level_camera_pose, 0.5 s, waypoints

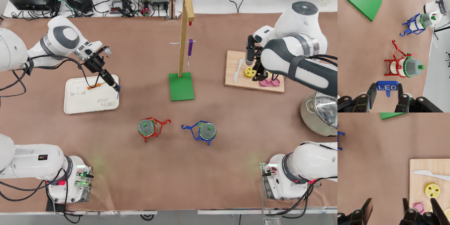R 376 776 478, -1 100 0, 14 0 99, 50. L -253 831 440, 57 67 -48, 31 -71 -63, 35. Camera 1045, -1 93 36, 100 1 0
R594694369499600500514500599050 L437708360557567452531429437035

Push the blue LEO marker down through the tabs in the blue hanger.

L483706341557566451479454414000
